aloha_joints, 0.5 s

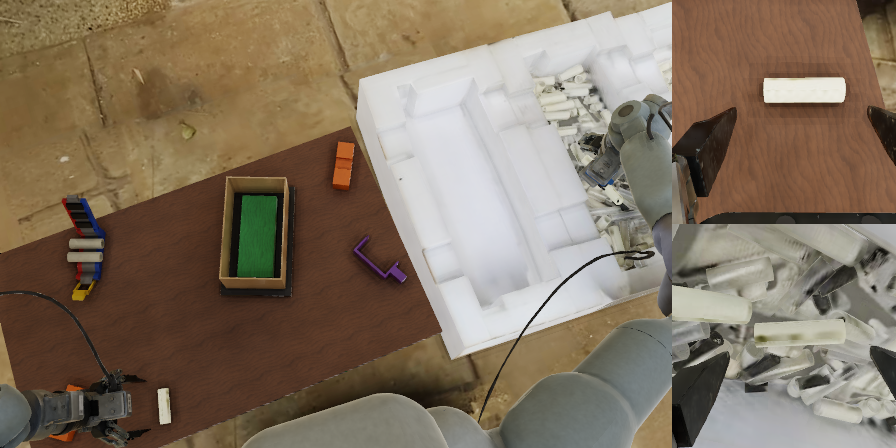R joints -13 30 -46 40 -42 34 -39, 453 -712 155, 13 -23 -96, 87 50 0, 90. L joints 121 5 -42 -104 -19 -12 43, 239 315 220, -6 -50 -86, -99 13 -1, 84. Camera 98 -5 1447, 29 -9 -95, -29 -96 0
[2.111, 0.084, -0.734, -1.815, -0.336, -0.208, 0.745, 0.83, -0.230, 0.515, -0.798, 0.707, -0.725, 0.592, -0.672, 0.89]

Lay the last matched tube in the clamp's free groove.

[2.283, 0.229, -0.760, -1.797, -0.389, -0.232, 0.579, 0.83, -0.230, 0.515, -0.798, 0.707, -0.725, 0.592, -0.672, 0.89]
